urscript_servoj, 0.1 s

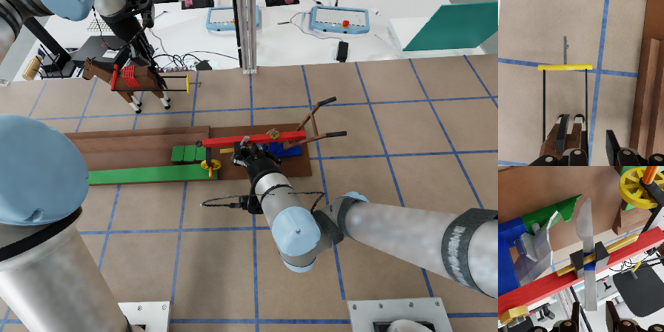R joints 118 -63 130 -218 -99 -147, 515 3 172, 84 27 -48, -5 91 42, 27. L joints -84 -133 -48 -88 86 89, 804 312 226, 2 -8 -100, -99 -11 -1, 21. Camera 219 -14 696, 41 3 -91, -2 -100 -5
servoj([2.0599, -1.1062, 2.2636, -3.8040, -1.7362, -2.5588]) # right
rq_move(177) # right
servoj([-1.4600, -2.3158, -0.8367, -1.5281, 1.4977, 1.5610]) # left
rq_move(196) # left

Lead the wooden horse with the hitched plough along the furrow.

servoj([-1.3617, -2.4382, -0.6611, -1.5966, 1.5751, 1.6488]) # left
rq_move(195) # left
